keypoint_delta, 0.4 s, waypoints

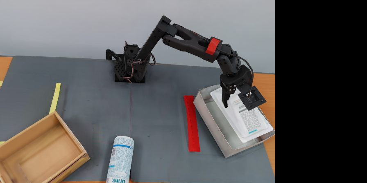R 329 456 291, 63 73 -27, 78 -55 31, 54. Camera 574, 9 84 54, 99 -10 0

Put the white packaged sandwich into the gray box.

R517520493486507511476529505
